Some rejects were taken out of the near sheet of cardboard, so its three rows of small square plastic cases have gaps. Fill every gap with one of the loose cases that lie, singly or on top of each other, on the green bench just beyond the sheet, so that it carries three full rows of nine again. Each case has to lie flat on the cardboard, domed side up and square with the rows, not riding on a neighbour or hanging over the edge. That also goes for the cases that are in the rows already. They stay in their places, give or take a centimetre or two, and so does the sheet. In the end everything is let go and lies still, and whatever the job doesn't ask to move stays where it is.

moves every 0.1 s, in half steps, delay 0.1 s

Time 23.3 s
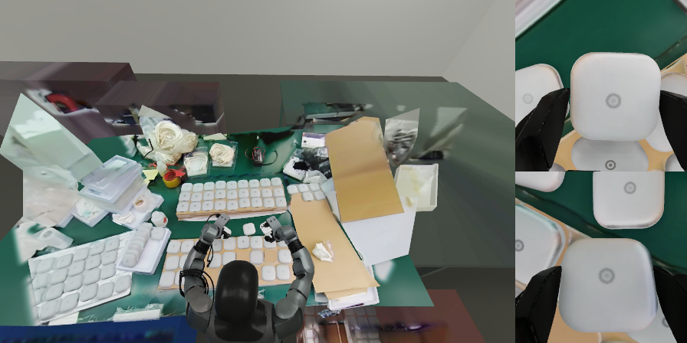C549 R519745355468591526585515551064e550700304 L455744355519593531582503442064e436707306

R439484468514470515490 L482492455502530495490
R435486466515466517490 L476492449502534495490
R427488459517458520490e522506482 L461494441501538497490
R425486460517456520490e520502485 L472490445502542495490e439462442
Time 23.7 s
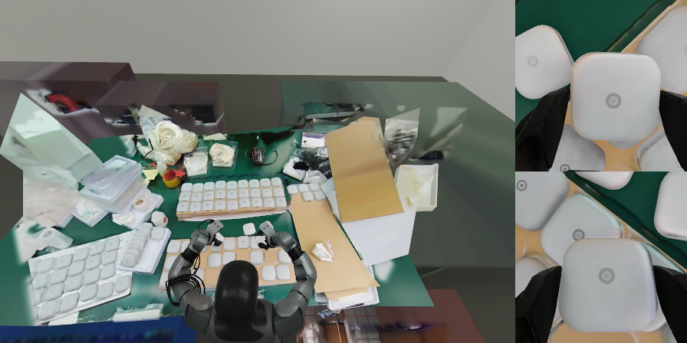C549 R509744349456586526572516568064e552704301 L448743346524593527570502428064e425705297

R430492455516456519490 L474492450502542495490e448462443
R430494455515456521490 L477492451501542493490
R441494463517456520490 L479494455501542493490
R445494467518456518490 L475492459504540494490
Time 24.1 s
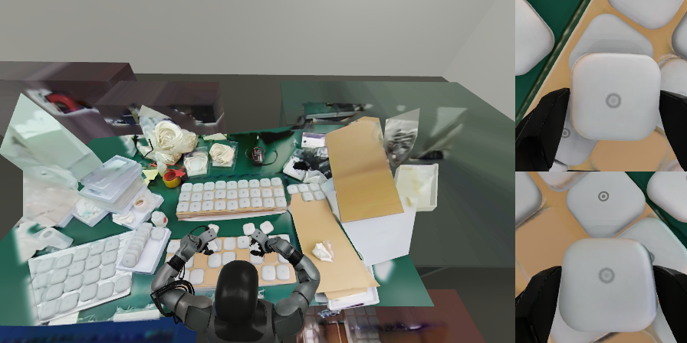C549 R499743342443580520553517583064e554704299 L443744338530593519553501415064e417700289

R448494468518456518490 L475490465506540495490
R453494470516458519490 L477486473506536495490
R468494481512472514490 L485484488507524496490
R472494485511476512490 L482486491505520497490
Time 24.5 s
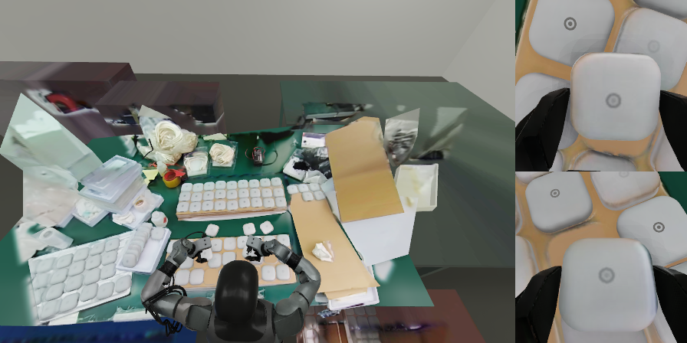C549 R490743336431572510527512596064e555706298 L439744330537592510530499405064e413695281

R475496486510476511490 L480490488504520500490
R475496486511476512490 L476492488504520500490
R482496491507482510490 L481492494504514500490
R485496492506486508490 L486490498504512500490
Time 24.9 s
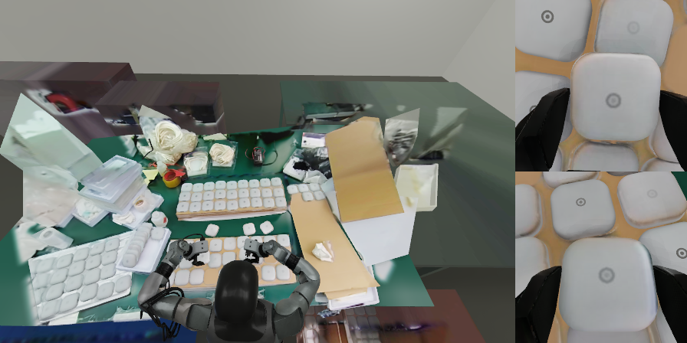C549 R486743333427568504514508599064e554707298 L437744327539592506518499402064e412693279

R486496494506486508490 L485492497504512500490
R483494493507484510490 L481492494504512500490
R483494493505484511490 L481492494504512500490
R484494490505484509490 L482492496504512500490
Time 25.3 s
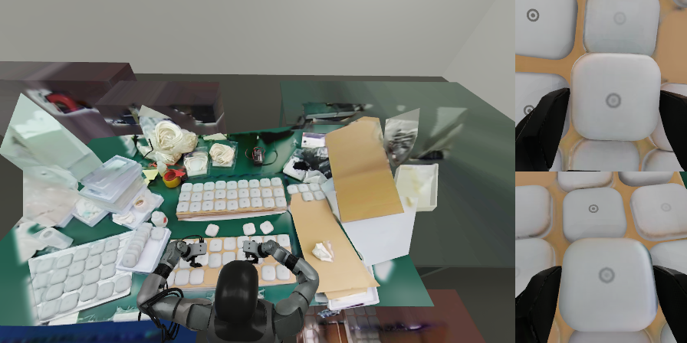C549 R484743332425566500506506600064e553707298 L436744325540592503510499401064e412693279

R488494495504488507490 L486492498503508501490
R494494496503494505490 L487492502
R496494502 L489492505
R496492502 L490492507
